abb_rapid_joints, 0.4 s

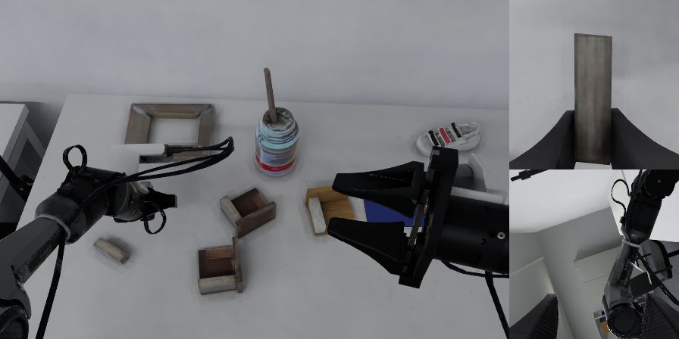R joints 18 63 -62 80 58 27, 199 -33 405, 24 96 -12, -34 -3 -94, 46. L joints -8 97 -57 1 31 -15, 373 256 61, 39 -1 -92, 9 -100 5, 16. Camera -5 38 762, 56 3 -83, 6 -100 0
T_ROB_R: MoveAbsJ [18.4,63.0,-62.1,80.4,57.8,26.8], vmax, fine, tool0;
T_ROB_R: g_MoveTo 45.9;
T_ROB_L: MoveAbsJ [-7.6,97.1,-56.6,0.6,30.9,-14.8], vmax, fine, tool0;
T_ROB_L: g_MoveTo 16.4;

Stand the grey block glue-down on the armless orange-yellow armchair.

T_ROB_R: MoveAbsJ [18.3,64.3,-62.2,82.2,59.3,26.2], vmax, fine, tool0;
T_ROB_R: g_MoveTo 45.5;
T_ROB_L: MoveAbsJ [-19.9,83.1,-58.4,-7.4,28.0,-34.9], vmax, fine, tool0;
T_ROB_L: g_MoveTo 0.0;
